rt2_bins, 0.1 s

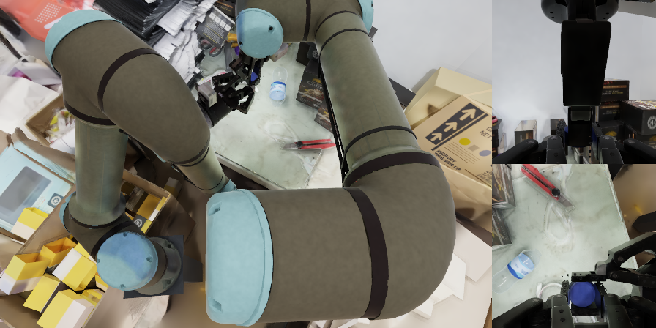R 447 -97 241, 0 0 -100, -63 77 0, 30. L 447 -97 230, 63 -78 -1, -78 -63 0, 31. Camera -61 -37 865, 38 -4 -93, -7 -100 1

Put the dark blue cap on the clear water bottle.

0 128 128 128 128 128 128 255 128 128 128 128 129 128 50
